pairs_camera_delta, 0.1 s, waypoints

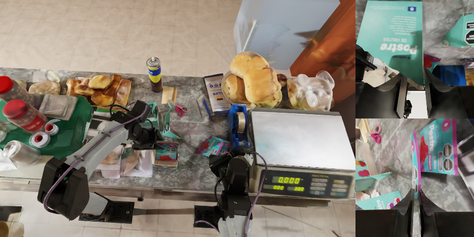R 147 160 822, -4 -50 86, 61 67 42, 6. L -71 109 820, 33 43 84, 8 -90 43, 26. Camera 894, 1 -43 -90

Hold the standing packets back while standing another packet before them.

R: position x=-10 y=-13 z=-27 rotation rx=+0.2 ry=-2.6 rz=+0.1 grip=-6 | L: position x=+0 y=+0 z=+1 rotation rx=+0.5 ry=+0.2 rz=+0.0 grip=-1
